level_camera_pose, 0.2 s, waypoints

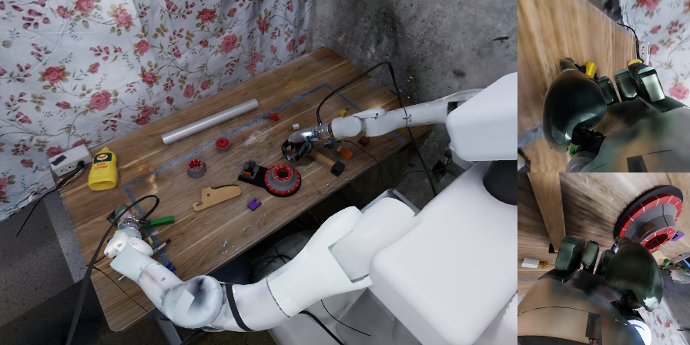R 114 964 758, -51 72 -48, 60 -11 -79, 0, tips 46 -151 236, 44 -158 234, 37 -138 147, 59 -137 142, 72 -143 123. L -473 985 466, -71 70 -4, -6 0 100, 69, tips -40 134 233, -40 218 231, -9 153 138, 12 156 132, 27 165 118. Camera 1002, 0 81 59, 100 0 0
R529741439449572452560489421000t500500500i500500500m500500500r500500500l500500500 L382746367429570496494500600069t500500500i500500500m500500500r500500500l500500500

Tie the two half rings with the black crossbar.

L382745367429570496494500600026
